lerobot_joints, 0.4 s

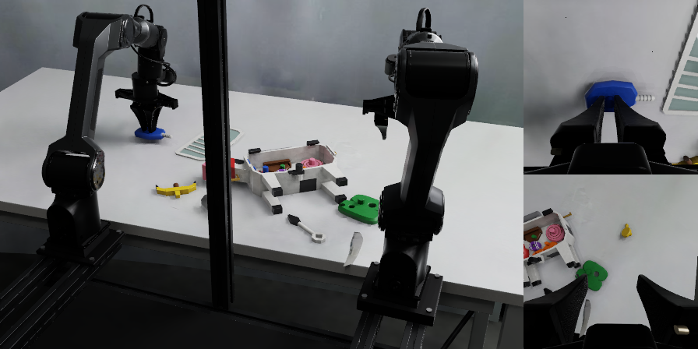R joints 15 62 -41 0 46 -1, 247 -262 182, 46 7 -88, 13 -99 0, 67. L joints 9 127 -98 6 67 11, 430 350 38, 0 0 -100, -17 -98 0, 12. Camera -943 -322 740, 84 24 -49, 27 -96 0
{"right_j1.pos": 14.6, "right_j2.pos": 62.0, "right_j3.pos": -40.6, "right_j4.pos": 0.3, "right_j5.pos": 45.8, "right_j6.pos": -0.9, "right_grip.pos": 67, "left_j1.pos": 9.0, "left_j2.pos": 126.8, "left_j3.pos": -97.6, "left_j4.pos": 5.6, "left_j5.pos": 66.7, "left_j6.pos": 10.7, "left_grip.pos": 12}

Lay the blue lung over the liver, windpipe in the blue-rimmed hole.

{"right_j1.pos": 14.6, "right_j2.pos": 62.0, "right_j3.pos": -40.6, "right_j4.pos": 0.3, "right_j5.pos": 45.8, "right_j6.pos": -0.9, "right_grip.pos": 67, "left_j1.pos": 1.7, "left_j2.pos": 120.5, "left_j3.pos": -92.1, "left_j4.pos": 5.5, "left_j5.pos": 68.0, "left_j6.pos": 24.0, "left_grip.pos": 0}
